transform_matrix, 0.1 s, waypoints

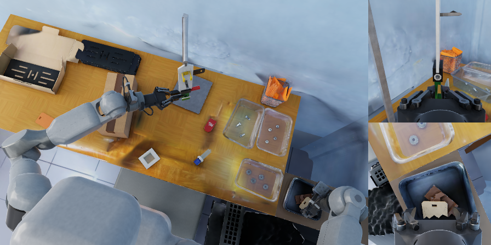R 289 -634 60, -1 0 -100, 91 -41 -1, 78. L 542 -28 170, 57 -77 -29, -81 -59 -1, 13. Camera 123 -169 1282, 26 9 -96, 31 -95 0
right matrix: 0.406 0.914 -0.012 0.289 0.914 -0.406 0.001 -0.634 -0.004 -0.011 -1.000 0.060; gripper: 0.078
left matrix: 0.163 -0.807 0.568 0.542 -0.246 -0.590 -0.769 -0.028 0.956 -0.014 -0.295 0.170; gripper: 0.013

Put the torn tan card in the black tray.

right matrix: 0.406 0.914 -0.003 0.291 0.914 -0.406 0.000 -0.635 -0.001 -0.003 -1.000 0.088; gripper: 0.080
left matrix: 0.165 -0.810 0.562 0.526 -0.248 -0.586 -0.771 -0.006 0.955 -0.012 -0.298 0.179
